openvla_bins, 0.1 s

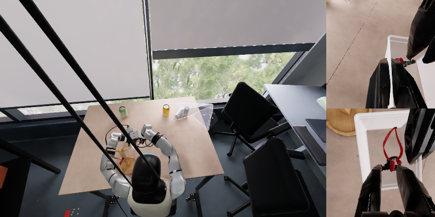R -157 232 935, -37 63 68, -26 -78 58, 18. L -183 217 964, 84 15 52, 36 57 -74, 3. Camera 1010, 1 -65 -76

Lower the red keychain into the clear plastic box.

134 120 120 129 128 130 59 125 128 129 128 126 126 0
